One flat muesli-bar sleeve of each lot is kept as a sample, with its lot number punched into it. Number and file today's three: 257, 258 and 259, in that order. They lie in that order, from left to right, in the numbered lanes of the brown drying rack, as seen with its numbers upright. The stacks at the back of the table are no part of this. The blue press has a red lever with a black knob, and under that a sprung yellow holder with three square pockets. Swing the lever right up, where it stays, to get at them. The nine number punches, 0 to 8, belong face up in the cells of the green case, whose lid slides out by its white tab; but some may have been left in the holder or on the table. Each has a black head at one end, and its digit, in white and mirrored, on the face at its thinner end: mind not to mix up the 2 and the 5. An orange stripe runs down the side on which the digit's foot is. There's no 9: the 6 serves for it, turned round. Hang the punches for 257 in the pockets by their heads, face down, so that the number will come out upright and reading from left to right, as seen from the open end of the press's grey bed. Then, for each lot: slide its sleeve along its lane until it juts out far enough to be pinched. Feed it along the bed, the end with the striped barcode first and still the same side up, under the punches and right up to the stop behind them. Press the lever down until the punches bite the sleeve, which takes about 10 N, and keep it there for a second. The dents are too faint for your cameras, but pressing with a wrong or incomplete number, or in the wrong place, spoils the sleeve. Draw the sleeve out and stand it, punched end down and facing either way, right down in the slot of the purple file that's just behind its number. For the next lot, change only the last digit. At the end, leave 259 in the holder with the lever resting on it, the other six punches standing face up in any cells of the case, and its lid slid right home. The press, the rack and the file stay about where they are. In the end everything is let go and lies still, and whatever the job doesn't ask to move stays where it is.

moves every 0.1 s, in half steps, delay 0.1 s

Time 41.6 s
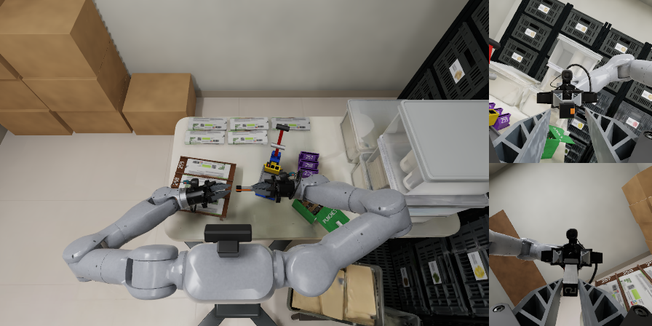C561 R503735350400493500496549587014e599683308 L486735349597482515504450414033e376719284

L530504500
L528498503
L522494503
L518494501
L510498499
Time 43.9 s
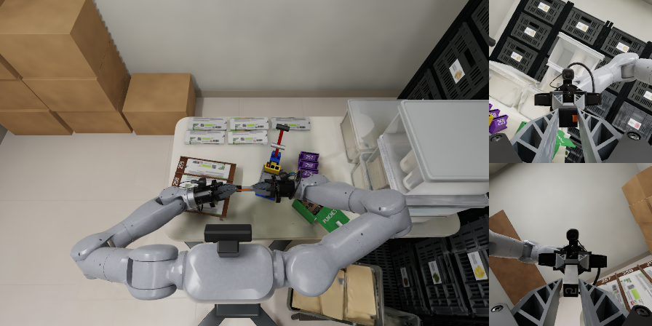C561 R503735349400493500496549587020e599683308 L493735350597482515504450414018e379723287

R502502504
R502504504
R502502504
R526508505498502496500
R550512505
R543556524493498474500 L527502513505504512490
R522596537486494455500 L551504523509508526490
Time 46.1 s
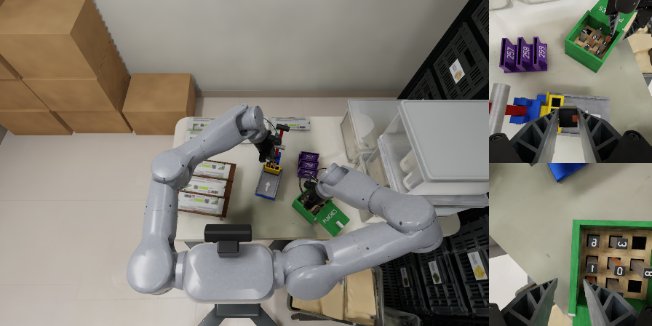C561 R568775345487599498572510569024e599659294 L529745387541591490477500403018e442687343

R530536490501502486500 L509532522511510519490
R510538493e495510526 L501534510505504510490
R504530498e493504524 L502526500
R506514500 L500514500
R504506500 L500508500
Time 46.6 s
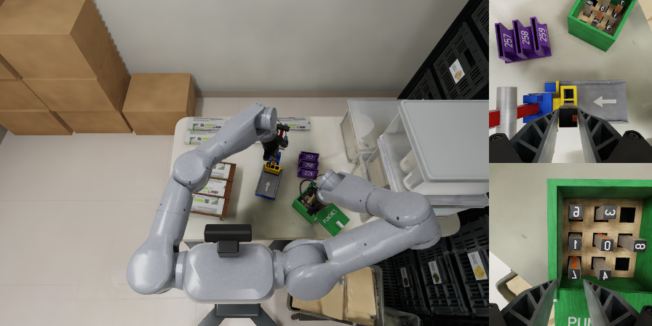C561 R574782343498600499573502568024e598659296 L530750391529596494470503405018e457685341

R504502502 L500504500
R504502502 L500504498
R504500502 L500504500
R504500504 L500504500
R504500502 L500504500
L500504498
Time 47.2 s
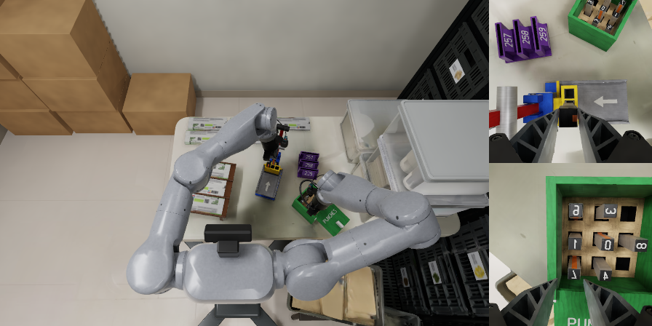C561 R574782343498600499573502568024e598659297 L530750391529595494470503405018e457685341

L500504498
L500504498
L498504498
L498504498
hold
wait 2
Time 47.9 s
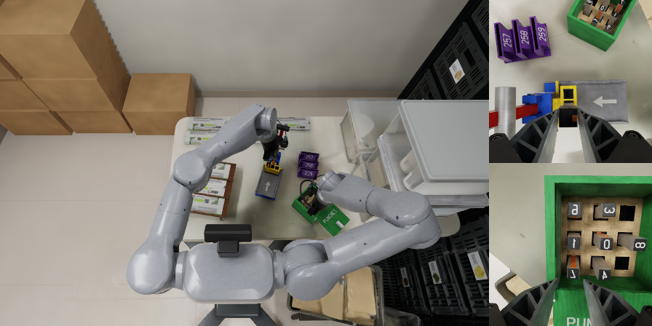C561 R575782343498600499573502568024e598659297 L530750391529596494470503405018e457685341

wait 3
R502508504 L500506502
R502516506 L500512502
R502518504 L502516500
R500518502 L502516500
R500518500 L502516500
R500520500 L502516500
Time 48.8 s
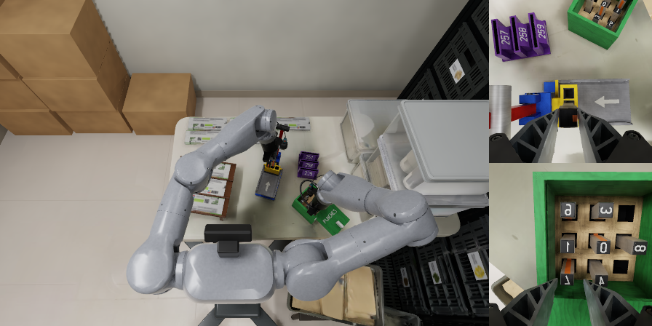C561 R575786344498600500574501568024e598662299 L530754391529596494470503405018e458687341

R500520500 L502518500
R500518500 L500518500
R500510500 L500514500
R500504500 L502510500
L502510500
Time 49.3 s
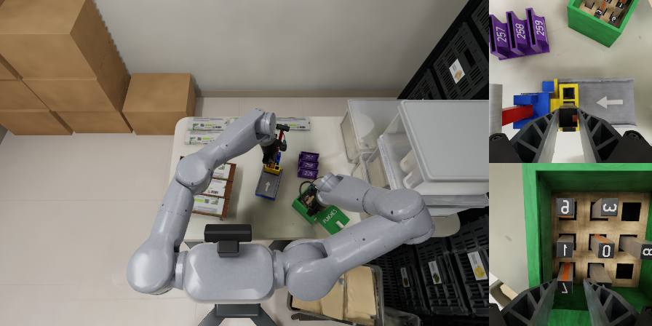C561 R576789344498600499574501568024e598664300 L530757391529596494470503405018e458689341

L502512500
L500514502
L500516502
L502518502
L502520502
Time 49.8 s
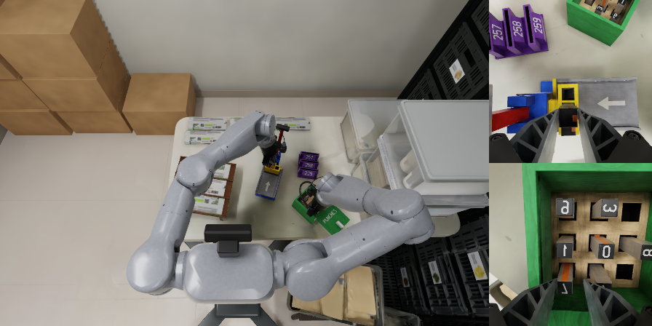C561 R576789344498600500574501568024e598664300 L530761391529596493470503405018e459691341

L502520502
L502518502e506500498
L502518502e506500498
L500516502
L500518502
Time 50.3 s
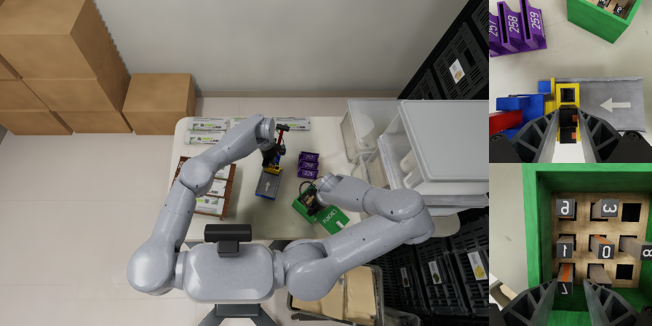C561 R576789344498600500574501568024e598664300 L530766391529595493470503405018e460692340

L500522502
L500514502
L500506502
hold
hold
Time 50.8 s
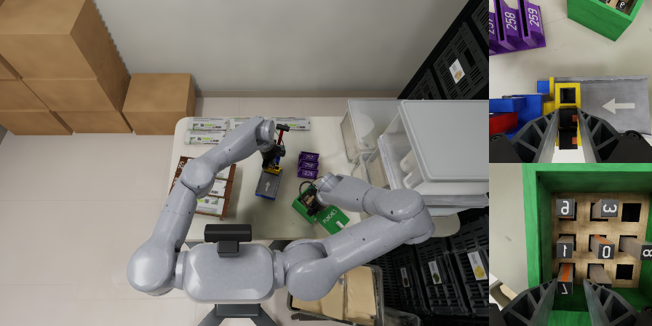C561 R576789344498600500574501568024e598664300 L530768391529595493470503405018e460694340

R496500496498500500476 L500502502502500500517
R494500494498500500476 L500502502502500500517
R496500496498500500488 L498470498498498500514
R498500496498500500487 L498438494496496498500
R500492500500500500487 L489440485485482483500
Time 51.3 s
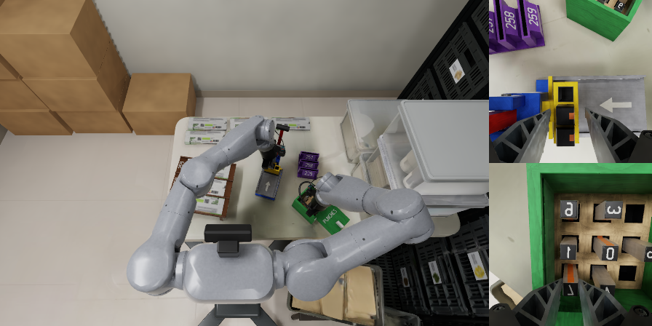C561 R575789344498600499573502568014e598664300 L530766391529596493471502404033e457694340

R504484502 L474464469472470469500
R504476502 L458484468466464464500
R504474502 L460490464464462464500
R504472504 L460490464462462466500
R504472506 L460488464462464468500
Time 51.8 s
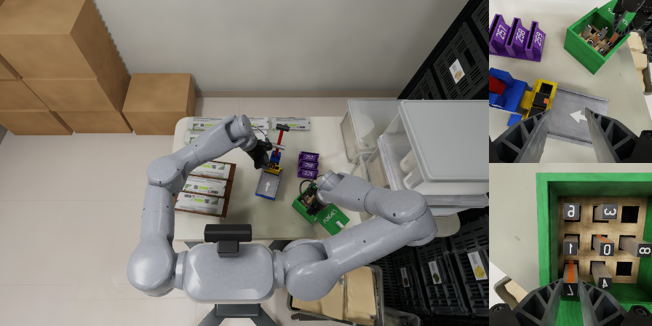C561 R575785344497600499574503568014e598661298 L523758383556581483497481402034e432698342

R503468512 L456486466462464468500
R501464514 L454484466462462468500
R501450510e480458493 L452484466460462470500
R504440506e477450487 L452482464460462470500
R500420504502498504490 L452478464460462470500
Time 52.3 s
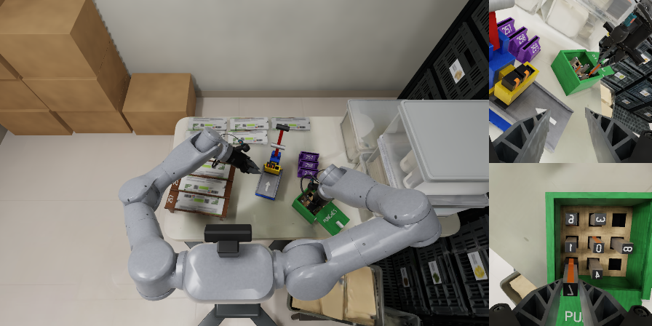C561 R574776345497600498574504568014e596655296 L513754375582555483519446418034e408714330

R490406503505496512490 L450478463460462472500
R459448512514488529490 L448476461460462472500e421520414
R433496518516482545490 L448474459460464472500e419500412
R414518511515480555490 L444476455461464476500
R413516515517482555490 L447470451459464474500
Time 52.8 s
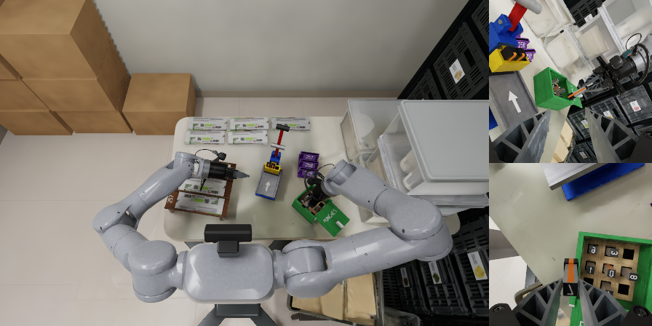C561 R562764347471595504562516576014e597652288 L501746366596528499523416451034e389721308

R407506515517482555490 L447466443459464474500
R403496517519480555490 L449466439459464476500
R403480519523482555490 L457468440463470480500
R405472517523484553490 L463472444467476484500
R413458513523482553490 L474478459477482487500
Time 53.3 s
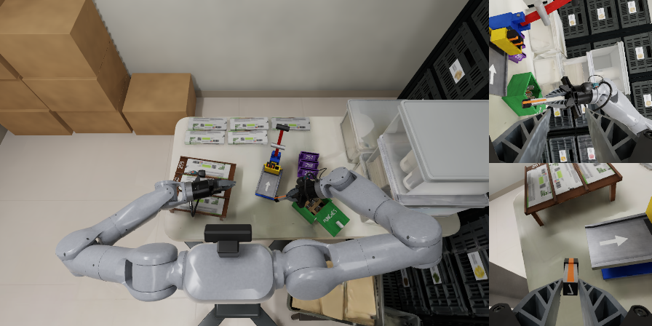C561 R537761352428568510535524590014e605671288 L489736353597509523512401490034e374711286

R420454504523482553490 L482486471486488493500
R430452498523484551490 L491494484492494496500
R435450489521484549490 L496500494
R445446485523484549490
R451446481523484551490
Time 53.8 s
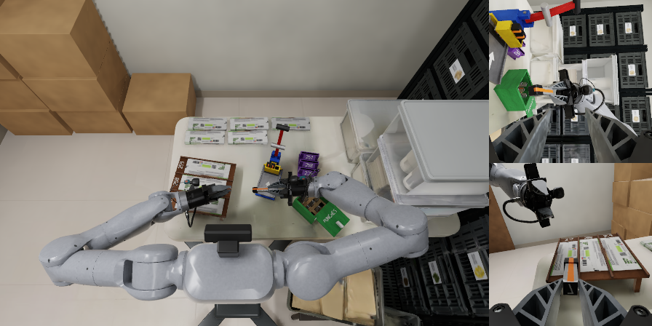C561 R518745353403523508511512599014e604679296 L486734348595507529507400500034e370703280

R449456483518486543490
R445466483514488533490
R449482489507494518490e491526522
R456498496e498522508
R476500499
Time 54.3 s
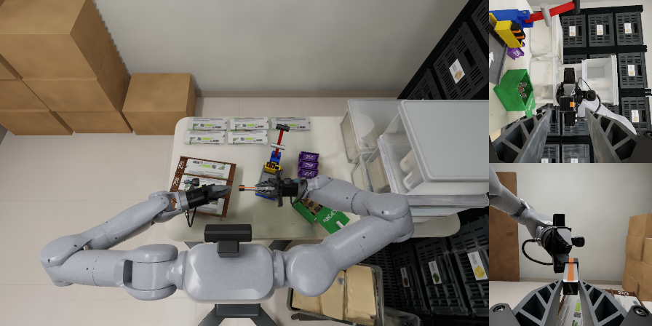C561 R504735350400493500500499600014e600684306 L486734348595507529507400500034e370703280

R492500498
hold
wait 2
L510502501
L520506505
L528504507
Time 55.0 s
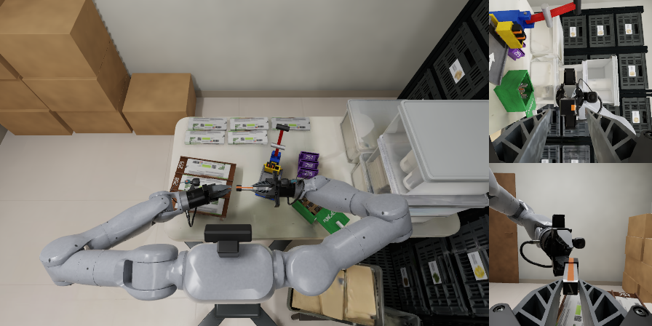C561 R504735350400493500500500600014e600686306 L487735348595507530507400500034e370704281

L528500509
L522498507
L516498503
L508498502
L504498502
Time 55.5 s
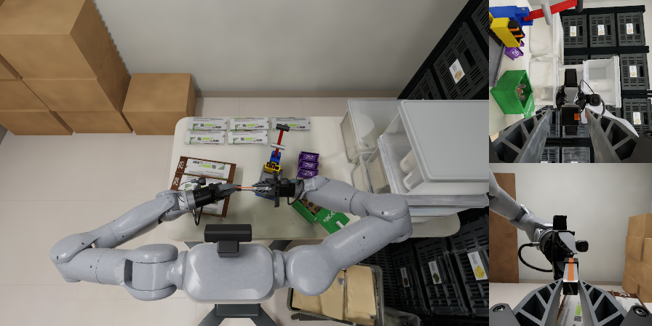C561 R503735350400493500500500600014e600686306 L492735350595507530507400501034e372710283

hold
hold
hold
hold
L502498498502500500467
L500498498500500500467
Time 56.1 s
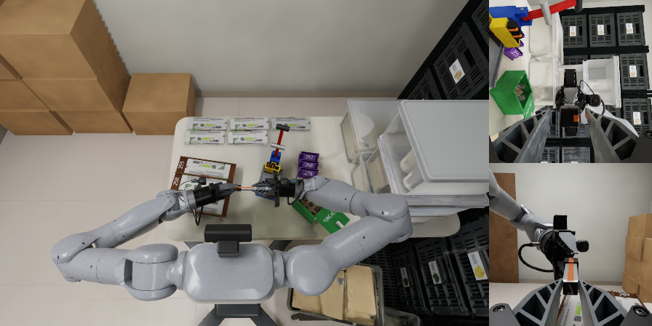C561 R503735350400493500500500600014e600685306 L492735350595507530507400500027e372710283

L500498498500500500480
L500500498500500500483
L500500500500500500483
L500500500500500500483
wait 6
R500500500500500500527
R500500500500500500527
R500502500500500498521
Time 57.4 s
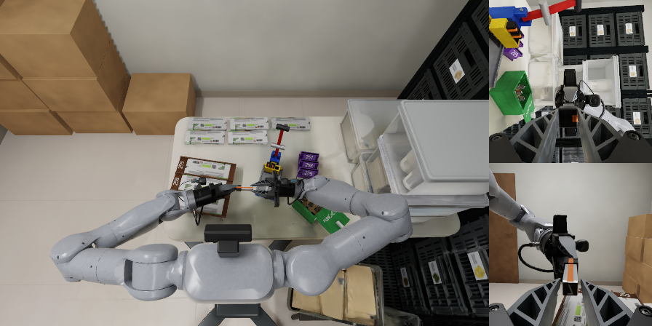C561 R503735350400493500500500600028e600685306 L492735350595507530507400500018e372710283

hold
hold
hold
hold
R526504499
R550504499
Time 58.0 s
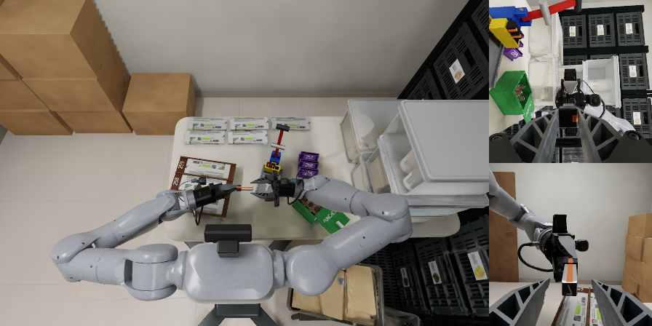C561 R504735349400493500500500600039e601685305 L492735350595507530507400500018e373710284

R540504504 L503500514508510508490
R514502505 L503500528517520513490
Re505514490 L503494554531526518490
Re505516490 L505494566537532522490
L518492569539532522490
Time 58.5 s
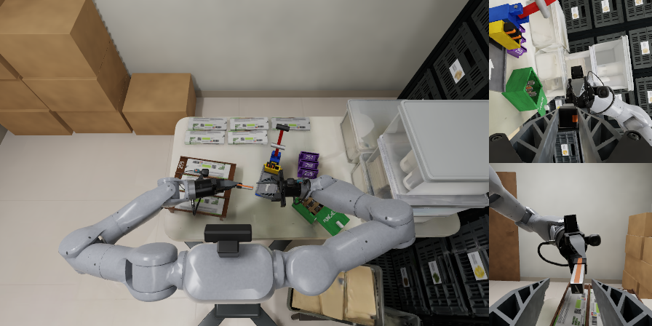C561 R509735350400494500500500600039e602687302 L493737355598515514517403484018e376715291

R502502500 L530494567541530520490
R502502500 L551500557543530518490
L565506551545528520490
R476528499495510480500 L568508538543530520490
R450554501490520460500 L566510533541530522490
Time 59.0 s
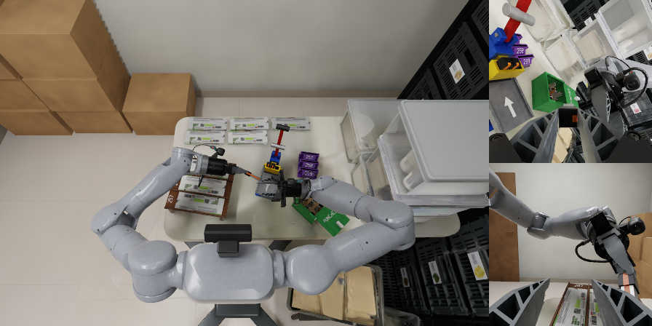C561 R509737350400497502502501600039e603687301 L503740369594534497526422443018e391720312

R428554494488524457500e509494476 L562514529539532526490e559444587
R416552494490524456500e500494500 L557514523538532528490e558426583
R409550491490524456500 L549516525538532530490
R405554487488520455500 L549514521536534530490
R403554485488518455500 L547510522536534532490
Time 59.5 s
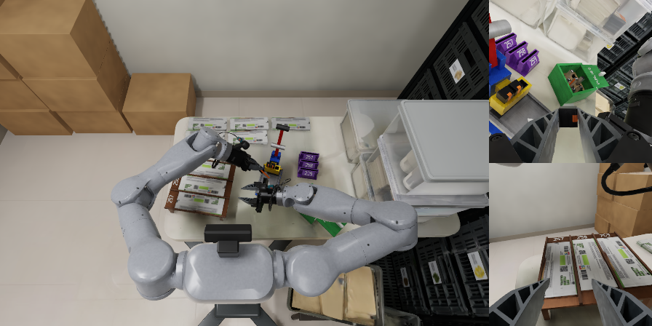C561 R489756352414543526532506595039e599685306 L518746375578561486519456412018e410707333

R401558481488518455500 L545508522536534532490
R401562477488516455500 L543504524534536532490e594410543
R400564473488514457500 L541502526532536532490e604410533
R429558478493504474500 L536496534534536534490
R459552480495496490500 L536494534532536532490
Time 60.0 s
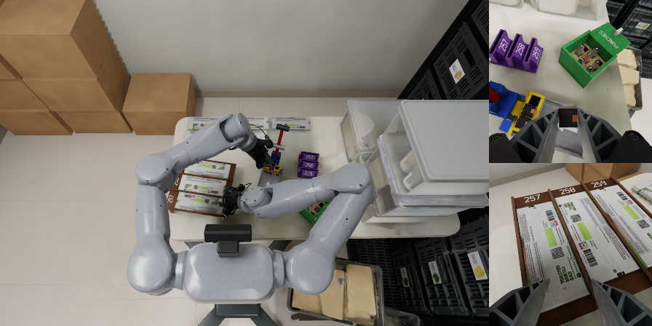C561 R469771350441573533549500587039e579684330 L528748381553584486496486401018e434689342

R490542495e481532511 L538488540532538532490
R496530494e494526504 L536484544530538532490
R498514498 L528500535521526523490
R500506500 L519520523515514513490
L505526512506504506490
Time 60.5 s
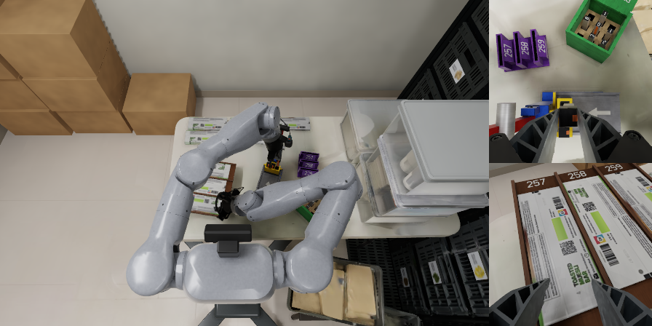C561 R468777350442575532549500587039e573689334 L535747389531595493471502404018e459680340

L502522502
L498512502
L498506500
L500500502
hold
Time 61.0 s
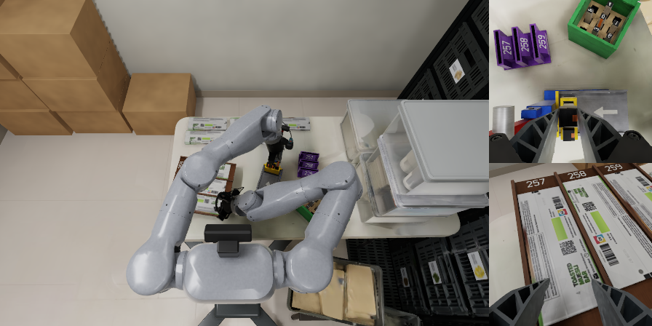C561 R468777350442575532549500587039e573689334 L535751389529595494470503405018e462682339

hold
hold
hold
L498508500
L498514498
L498516498
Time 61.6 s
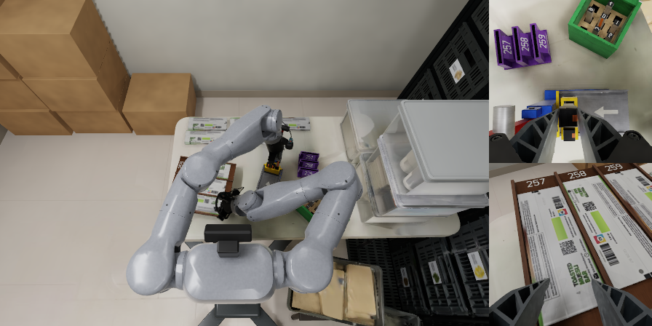C561 R468777350442575532549500587039e573689334 L535752390529595494470503405018e463683339

L498516500
L498516502
L498516502
L500516502
L502516500
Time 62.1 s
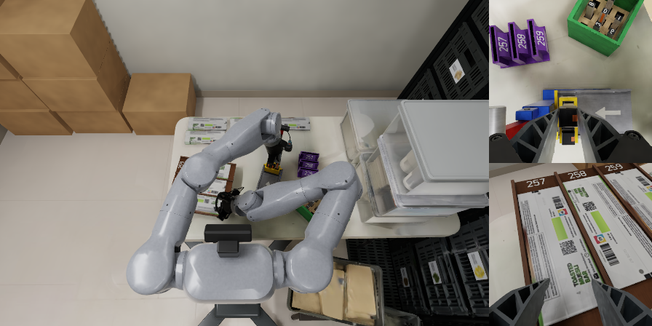C561 R468777350442575532549500587039e573689334 L535755390529595494470503405018e462685339

L502514500
L500512500
L500510502
L500510500
L500514500
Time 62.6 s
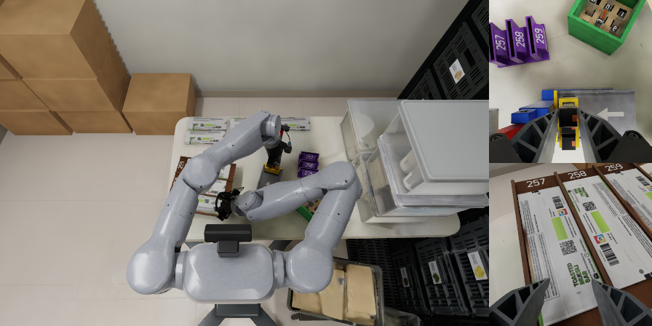C561 R468777350442575532549500587039e573689334 L535758390529595494470503405018e463687339

L500518500
L500520500
L500520500
L500520500
L500520500
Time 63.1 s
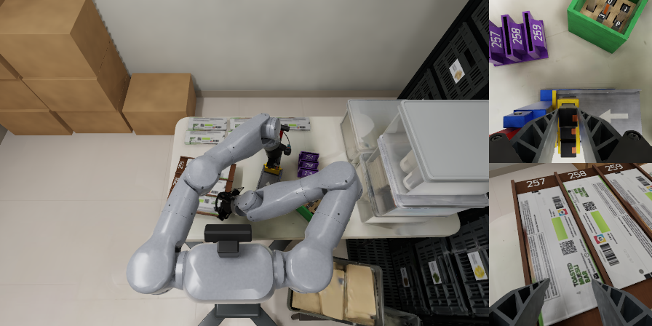C561 R468777350442575532549500587039e573689334 L535763390529595494470503405018e464689339

L500520500
L500520500
L500520500
L500522502
L500516500
